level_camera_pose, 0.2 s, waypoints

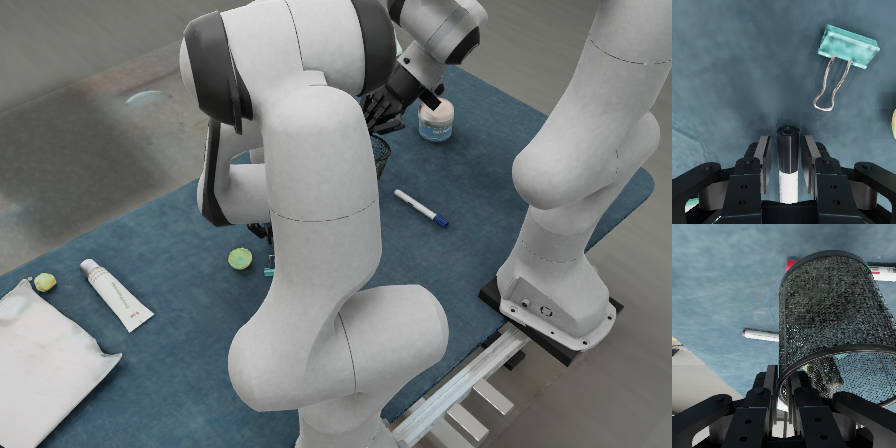R 55 799 993, -66 68 -34, 52 9 -85, 7. L -113 935 830, -5 99 13, -92 0 -39, 22. Camera 963, 0 74 68, 100 0 0
R514700498434568466552509415007 L472734457495599513408500461022

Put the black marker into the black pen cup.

R514700498434568466552509415000 L472734458494599513408500461000
